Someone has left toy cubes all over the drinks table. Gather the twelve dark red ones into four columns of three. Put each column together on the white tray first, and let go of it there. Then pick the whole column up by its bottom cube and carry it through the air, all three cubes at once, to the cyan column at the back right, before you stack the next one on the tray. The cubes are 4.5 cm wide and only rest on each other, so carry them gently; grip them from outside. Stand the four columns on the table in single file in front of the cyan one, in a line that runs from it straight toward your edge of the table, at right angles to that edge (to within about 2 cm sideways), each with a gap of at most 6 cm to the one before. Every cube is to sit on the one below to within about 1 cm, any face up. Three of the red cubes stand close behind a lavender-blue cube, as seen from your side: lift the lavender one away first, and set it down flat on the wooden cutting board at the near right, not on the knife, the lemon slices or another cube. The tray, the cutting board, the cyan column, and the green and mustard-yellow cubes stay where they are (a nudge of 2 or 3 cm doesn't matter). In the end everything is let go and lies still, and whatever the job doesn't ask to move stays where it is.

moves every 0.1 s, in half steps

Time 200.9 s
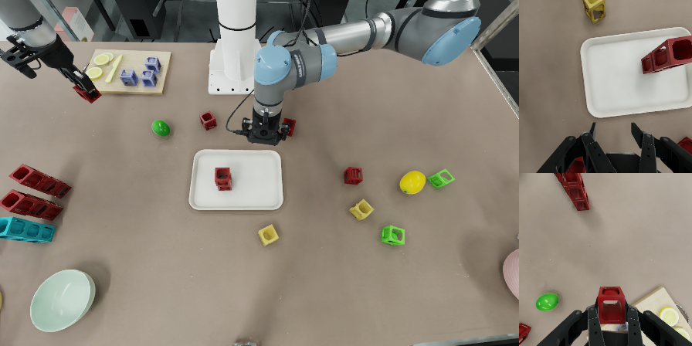C566 R361647385500600500416500554045 L509662352501600501401501514072

L638526644498524502500
L629510635500522502500
L612498616500520502500
L589492594500516502500
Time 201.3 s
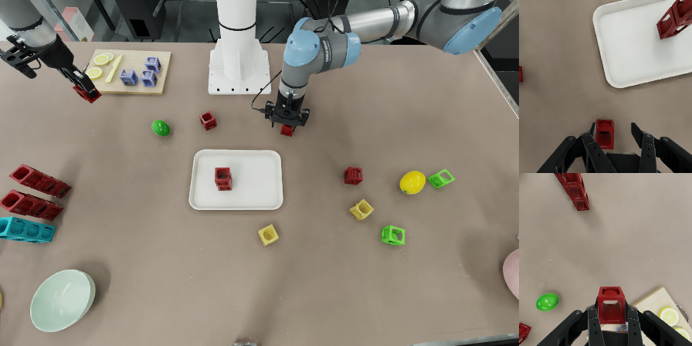C566 R361647385500600500416500554045 L525664369500600500403500523072

L561492566500512500500
L536494540500506500500
L517496523
L506498511
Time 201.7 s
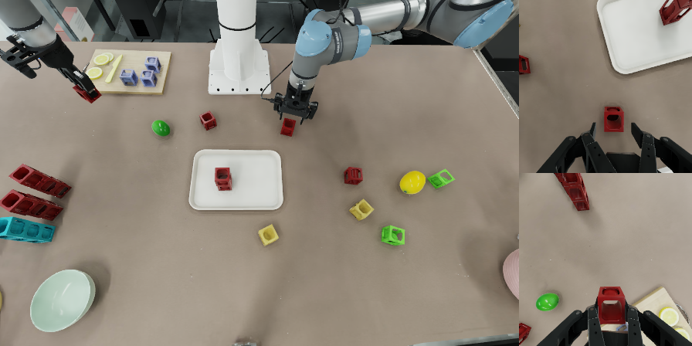C566 R361647385500600500416500554045 L531663375500600500404500527072

L503500507
hold
hold
hold
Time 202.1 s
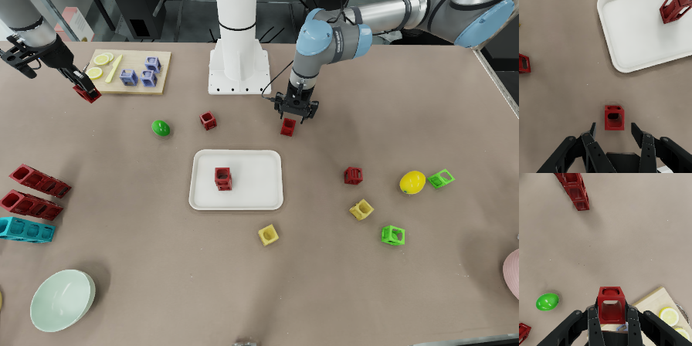C566 R361647385500600500416500554045 L532663376500600500404500527072

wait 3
R503502496
R516512488500496500490
R537524471500490500490
R564538451500484500490
R594548429500478500490
R625554410500472500490
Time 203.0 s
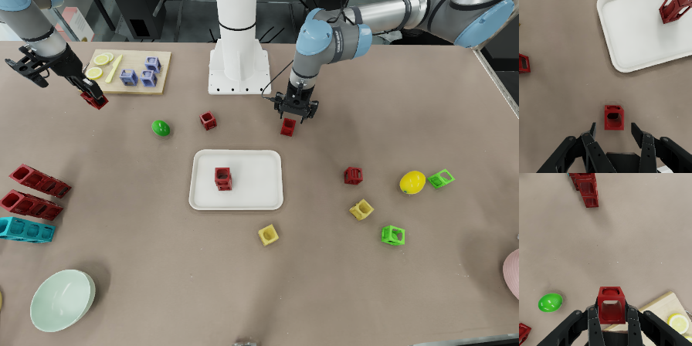C566 R368651380500600500413500549045 L532663376500600500404500527072

R656552390500466500490
R685542372500462500490
R711526360500458500490
R671512388500468500490
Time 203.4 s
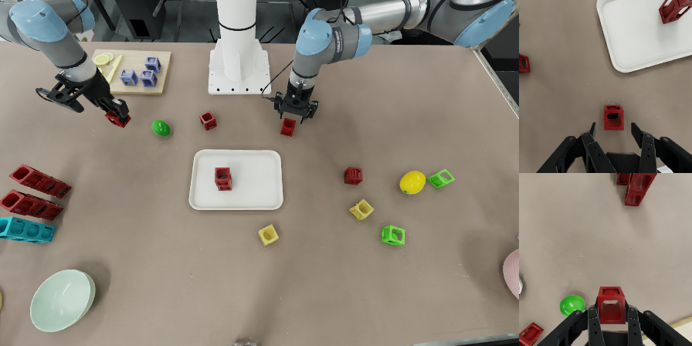C566 R388657366500600500407499536045 L532663376500600500404500527072

R685492385500466500490
R700470381500466500490
R724446370500462500490
R681450398500470500490
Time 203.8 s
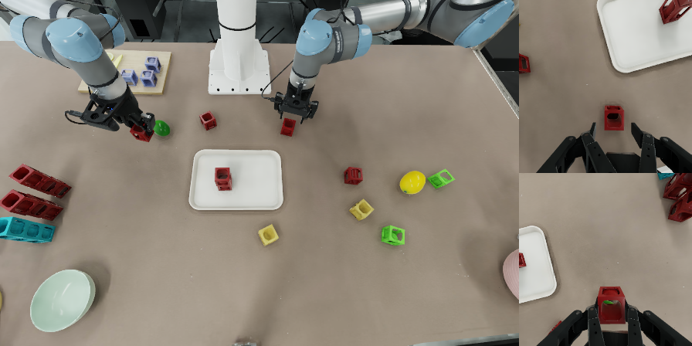C566 R411655352499600500402499522045 L532663376500600500404500527072

R688428397500468500490
R689410403500468498490
R695390404500468498490
R692378410500468498490
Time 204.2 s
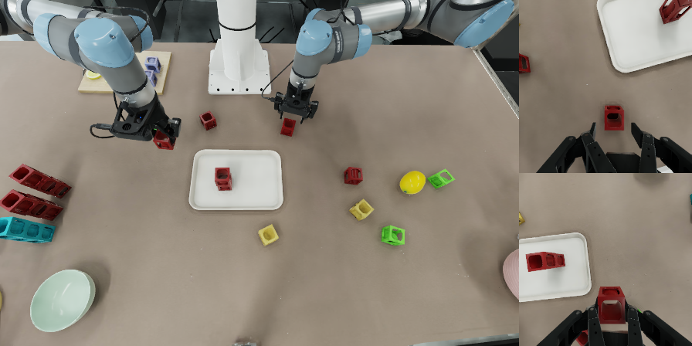C566 R434646340500600500400500508045 L532663376500600500404500527072

R674376423500470498490
R645388439500476500490
R606412457500482500490
R569440472500488500490
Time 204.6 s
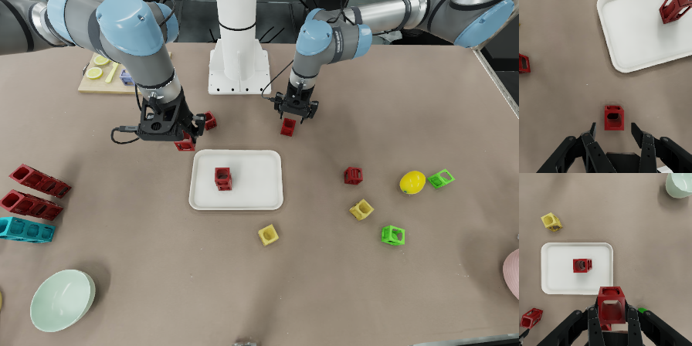C566 R452633333500600501400500498045 L532663376500600500404500527072

R539462484500494500490
R520478491
R511488496
R505492497
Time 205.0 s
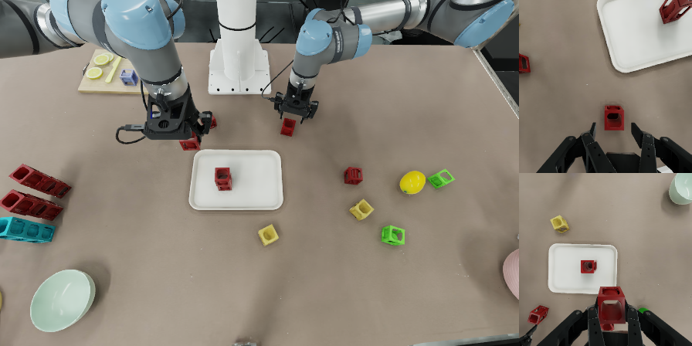C566 R456630331500600501400500496045 L532663376500600500404500527072

R503494496
R502496498
hold
hold
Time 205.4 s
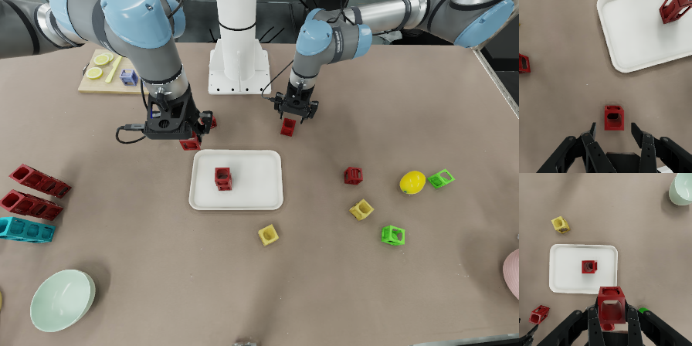C566 R456629331500600501400500496045 L532663376500600500404500527072

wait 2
R507508495 L498504500
R514514490 L498506500
R520520485 L498510500
R525524482 L498512500
R527528482 L496514499
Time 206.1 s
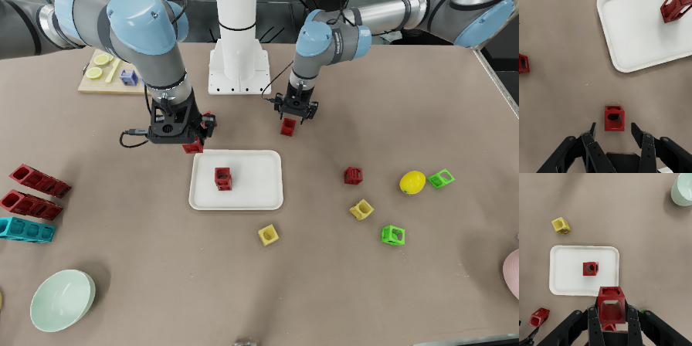C566 R458631329500600501400500496045 L532664376500600500404500527072

R529530482 L496514499
R531530482 L496514499
R531530482 L496514499
R531530482 L496514499
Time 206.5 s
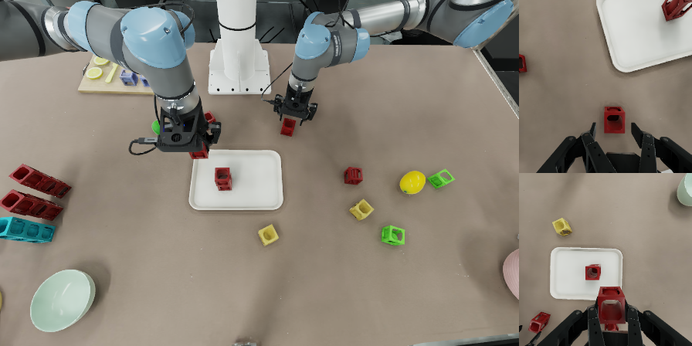C566 R461635327500600501400500496045 L531666376500600500404500527072

R531530482 L496514499
R531530482 L496514499
R531530482 L496514499
R533530483 L496514501
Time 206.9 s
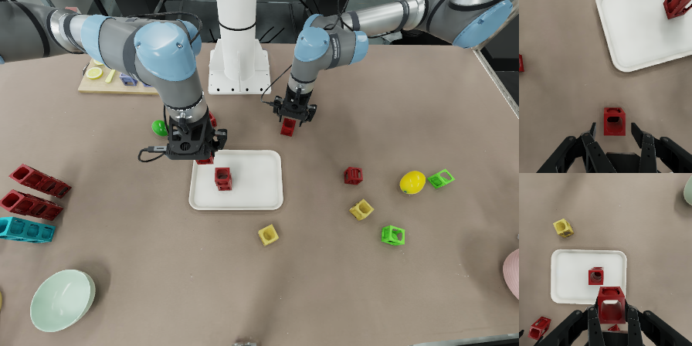C566 R465638324500600501400500496045 L531667376500600500404500527072

R533530483 L496514501
R533530483 L496514501
R531530482 L496514499
R531530482 L498514500
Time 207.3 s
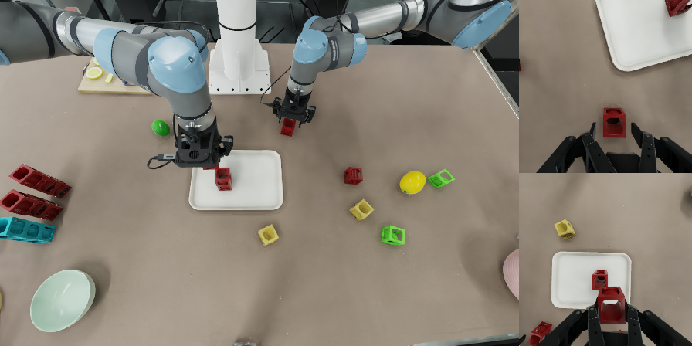C566 R468641322500600501400500496045 L531669376500600500404500527072

R531530482 L498516500
R531530482 L498516500
R531530482 L498516500
R531530482 L498514500
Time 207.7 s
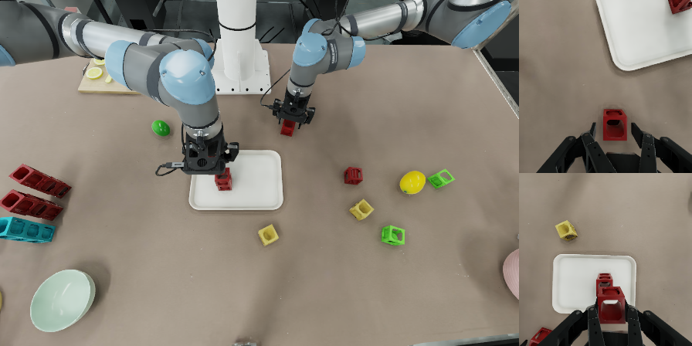C566 R472645319500600501400500496045 L531671376500600500404500527072

R531530482 L498514500
R524530487 L498514500
R517530493 L498514500
R510526498 L498518502500500500488
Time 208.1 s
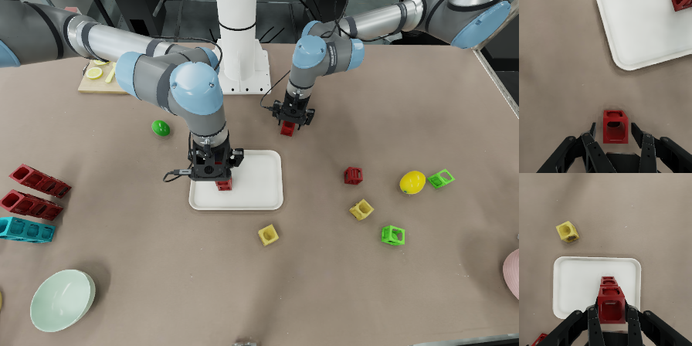C566 R475648317500600501400500496045 L531672376500600500404500527072

R506524501 L498522502500500500488
R504518503 L498516502500500500488
R504514503 L498508500
R501510504500502500517 L498504500500500500460
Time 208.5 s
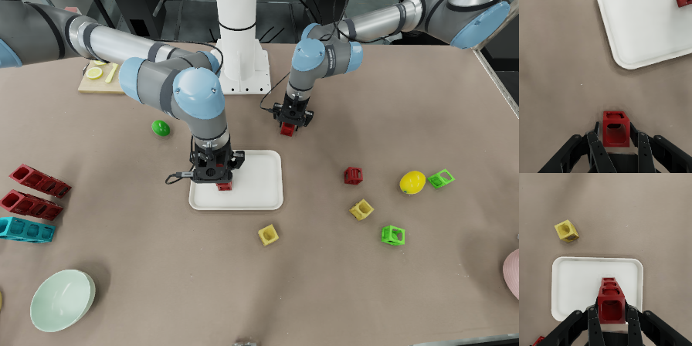C566 R475650317500600501400500496045 L531674376500600500404500527060

R501506504500502500517 L498500500500500500460
R501504504500502500517 L498500500500500500460
R499504504500500500517 L498500500500500500460
R499504504500500500515 L498500500500500500460
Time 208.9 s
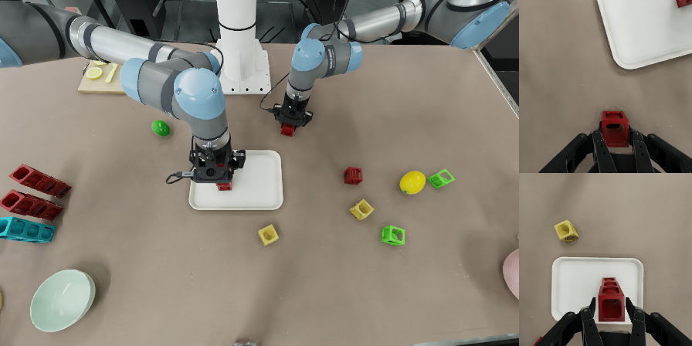C566 R475650317500600500400500497062 L531674376500600500404500527046

R500504502 L498500500500500500460
L498500500500500500460
L500500500500500500460
hold
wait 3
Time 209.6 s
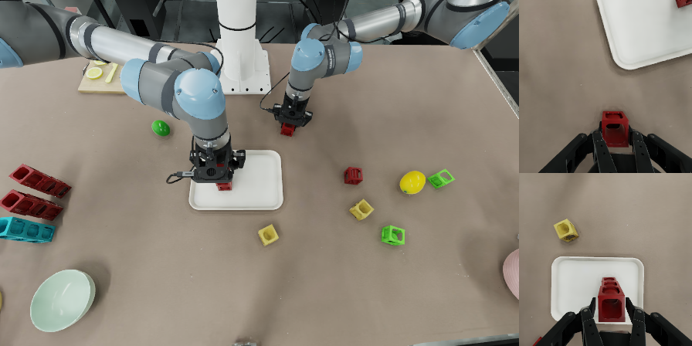C566 R475651318500600500400500497062 L531674376500600500404500527046

R498500510488500500510 L500490500
R499500520476500498510 L500482500
R499502532464500499510 L500472500
R500502538456500497510 L500464500
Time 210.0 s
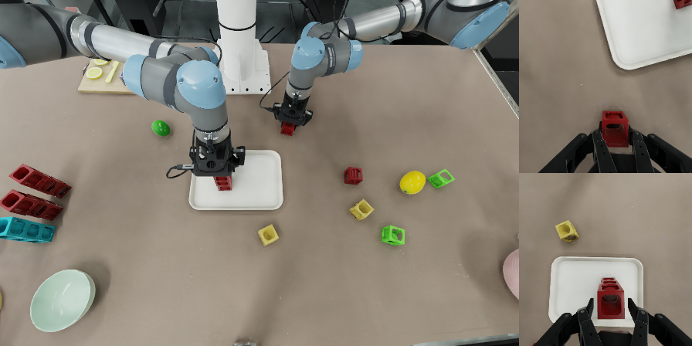C566 R475651319500600492400500497071 L531673376500600500404500527046

R500506540452500497500 L500460500
R502508541450500496500 L500458500
R502512539450500496500 L500458500
R503516537450500496500 L500456498
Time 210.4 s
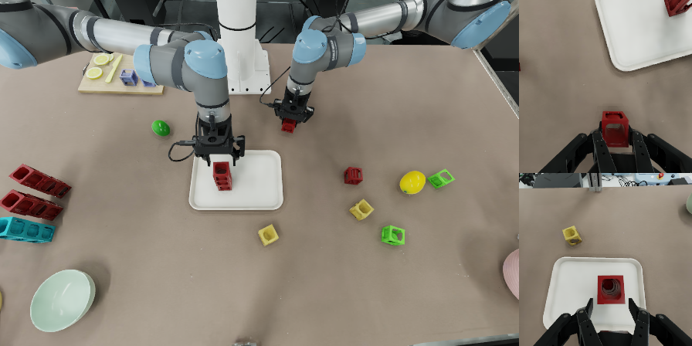C566 R475653324501596472400500496072 L531668376500600500404500527046

R503522535450500498500 L500456498
R501526531450500498500 L500458498
R503520523460500498500 L500466498
R502522516464500497500 L500468500
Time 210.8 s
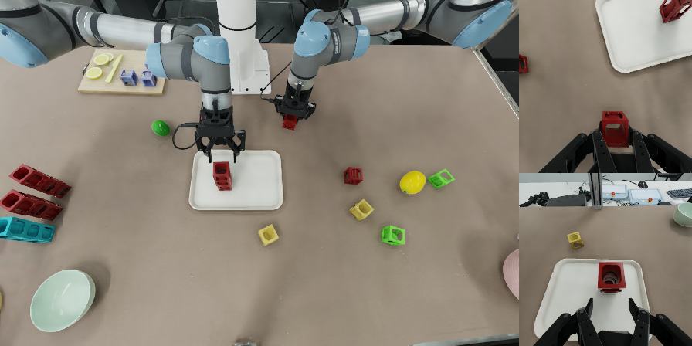C566 R475656328501589454400499497072 L531664376501600500404500527046

R502522512466500497500 L500470500
R502522510468500497500 L498472500
R503522507468500497500 L498472498
R501524504470500499500 L498472498
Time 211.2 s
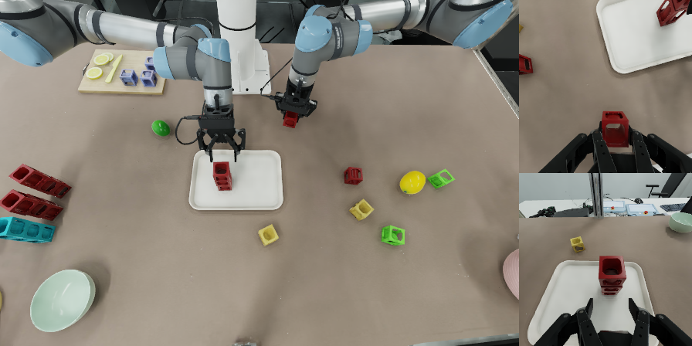C566 R475659329502581442400500496072 L531661376501600500404500527046

R501524504472500500500 L498474498
R502522502476500500500 L498476498
R500520502478500499500 L498478500
R500518500478500499500 L498480500
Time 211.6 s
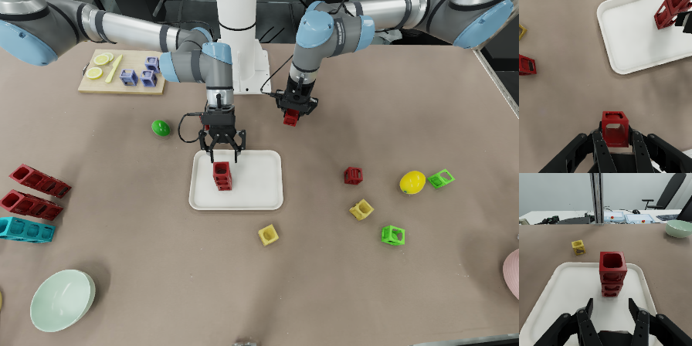C566 R475661329502575434400500496072 L531658376501600500404500527046

R500518500480500499500 L498480500
R500516500482500499500 L498482500
R500516500484500500500 L498482498
R500514500486500500500 L498484498
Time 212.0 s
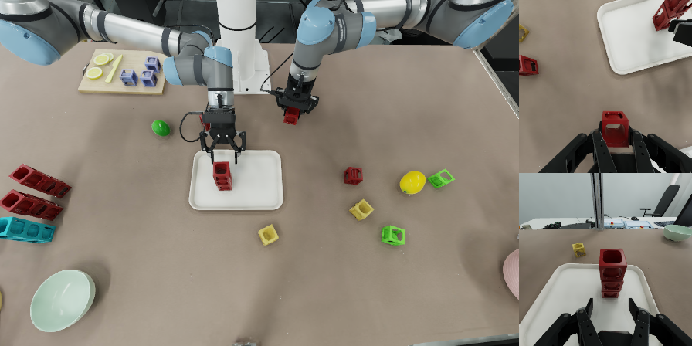C566 R475663329503569428400500496072 L531656376501600500404500527046

R500512500488500498500 L498486498
R500510498488500498500 L498488498
R500508498490500498500 L498488500
R500508498490500498500 L498490500
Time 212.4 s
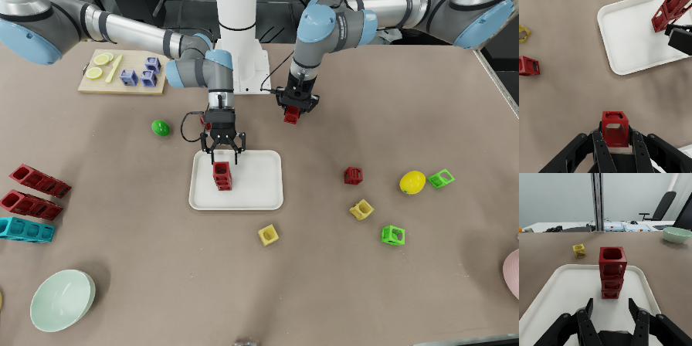C566 R475665329503566425400500496072 L531655376501600500404500527046

R500508498490500500500 L498490500
R500508498492500501500 L498490498
R500508498492500501500 L498490498
R502508498492500499500 L498488498
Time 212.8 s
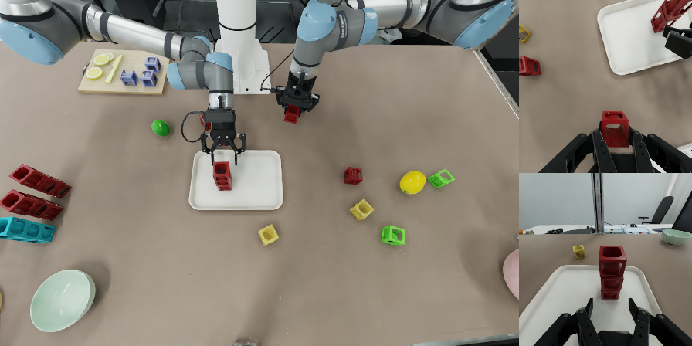C566 R475666329503563422400500496072 L531654376501600500404500527046

R502506498492500499500 L498488498
R504506499490500498500 L498488500
R504506501490502498500 L498490500
R504506501490502498500 L498490500
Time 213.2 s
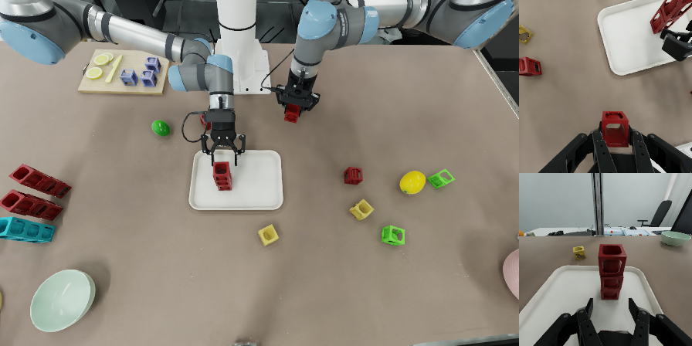C566 R475667329503560420400500496072 L531653376501600500404500527046

R504506501492500499500 L498490498
R504502499 L498492498
L498494498
L498494498
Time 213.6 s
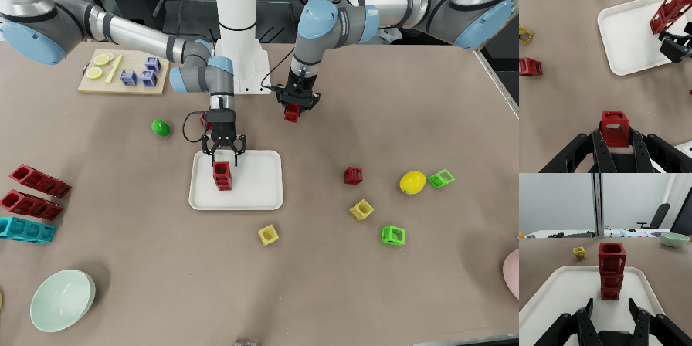C566 R475667329503558418400500496072 L531653376501600500404500527046

L500496500
hold
hold
hold
